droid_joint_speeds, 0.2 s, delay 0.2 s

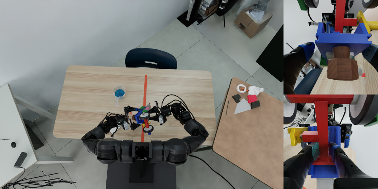R joints 34 45 -61 78 -26 26 71, 216 -22 245, -23 97 -10, 71 24 66, 14. L joints -18 -39 61 70 8 3 -69, 219 14 227, 15 -96 25, -70 -28 -65, 82. Camera -41 -6 1324, 35 1 -94, 2 -100 -1

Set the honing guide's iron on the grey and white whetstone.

[0.00, 0.00, 0.00, 0.00, 0.00, 0.00, 0.00, 1.00, -0.01, 0.04, 0.01, 0.05, 0.01, -0.01, 0.09, 0.11]
